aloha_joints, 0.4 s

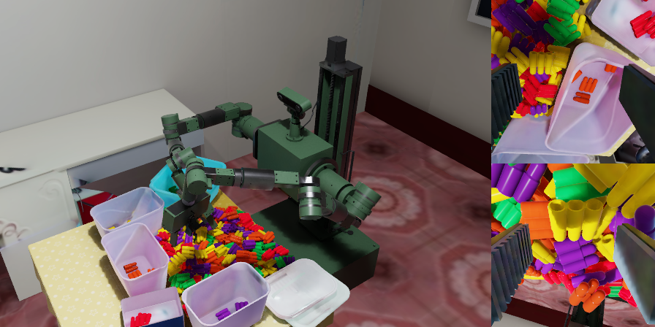R joints 6 99 20 -59 -69 -103 -109, 503 47 97, -35 22 -91, 4 -97 -25, 52. L joints -44 79 41 -46 34 -91 48, 695 211 253, 14 -17 -98, 95 30 9, 62. Torso joints 208. Base. Camera 1170 1265 1306, -46 -68 -56, -83 56 0
[-0.772, 1.376, 0.723, -0.799, 0.598, -1.582, 0.846, 0.72, 0.112, 1.726, 0.340, -1.037, -1.207, -1.803, -1.910, 0.61, 0.208, 0.000, 0.000, 0.000]

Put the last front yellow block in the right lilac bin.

[-0.772, 1.376, 0.723, -0.799, 0.598, -1.582, 0.846, 0.72, 0.089, 1.726, 0.321, -1.071, -1.217, -1.775, -1.884, 0.59, 0.208, 0.000, 0.000, 0.000]
